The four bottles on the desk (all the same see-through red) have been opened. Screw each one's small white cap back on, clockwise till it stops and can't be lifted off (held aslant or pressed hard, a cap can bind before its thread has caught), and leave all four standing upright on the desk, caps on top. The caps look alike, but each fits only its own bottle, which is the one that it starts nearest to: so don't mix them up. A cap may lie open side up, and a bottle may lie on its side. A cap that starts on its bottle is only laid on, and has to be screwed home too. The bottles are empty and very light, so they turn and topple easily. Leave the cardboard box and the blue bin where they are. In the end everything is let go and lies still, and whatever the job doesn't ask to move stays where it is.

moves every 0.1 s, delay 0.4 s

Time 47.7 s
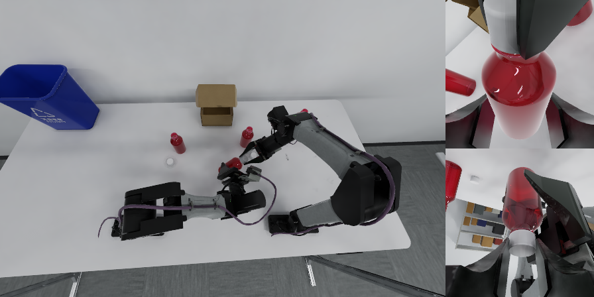C564 R523643308439578484543515411030 L511659309500517599580559490056

R506497498494509496490 L495503500500499504500
R509494498496507496490 L495503499500499504500
R511491498497505496490 L495503499500499504500
R511490498498504496490 L495503500500499504500
R511489498499504497490 L495503500500499504500
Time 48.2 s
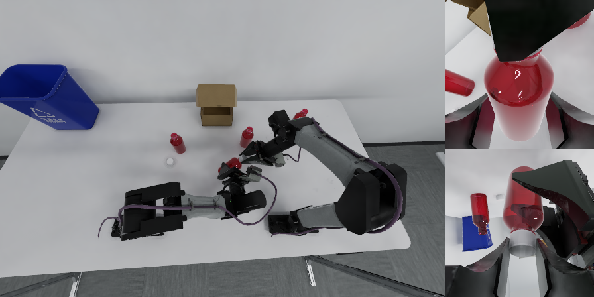C564 R523643308439578483508485401030 L512659309500517599581558490056

R511490498499504497490 L495504500499500503500
R510491498499503497490 L495505500499500503500
R510491498499503497490 L495505500499500503500
R510491498499503497490 L494505501499500503500
R510491498500503497490 L495504501499500503500
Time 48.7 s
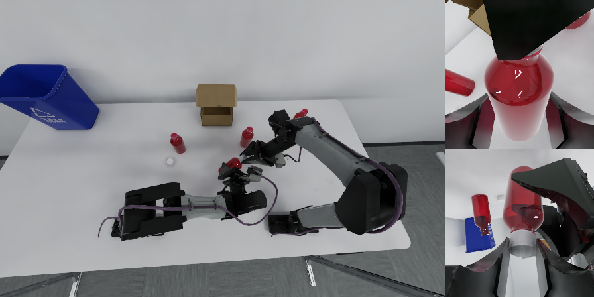C564 R523643308439578483506483402030 L512658308500516599581558491056

R509491498500503497490 L495504501
R509492499500503497490 L494505502499499503500
R507494500501503497490 L494506502499499503500
R505496501501502498490 L493508501499499504500
R504498501 L491510502499499505500
